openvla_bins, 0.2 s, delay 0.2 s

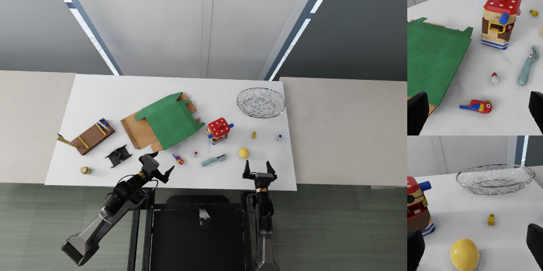R 273 140 945, 1 -84 55, 100 5 6, 100. L -187 122 885, 51 -40 76, 77 62 -18, 100. Camera 1108, 3 -32 -95

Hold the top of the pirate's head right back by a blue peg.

128 128 128 128 128 128 255 135 129 125 125 128 135 255
